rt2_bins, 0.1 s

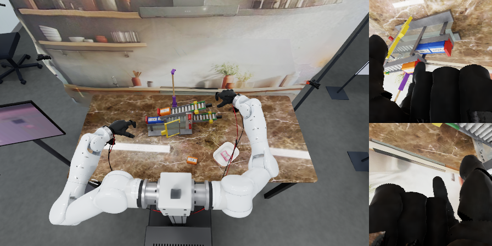R 602 -227 273, -6 70 -71, -100 -8 0, 33, tips 4 -118 209, 13 -166 194, -24 -127 100, -12 -128 91, 9 -120 81. L 388 284 249, -5 -71 -70, 99 6 -14, 52, tips -39 112 206, -24 173 201, -28 125 101, -16 123 93, 2 118 87. Camera -164 -33 1264, 53 1 -85, 3 -100 0

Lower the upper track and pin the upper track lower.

0 128 133 129 130 128 127 169 128 128 128 128 128 128 128 128 128 128 128 128 128 128 128 128 119 126 136 120 120 138 129 129 128 129 126 127 128 128 128 128 128 128 128 128 128
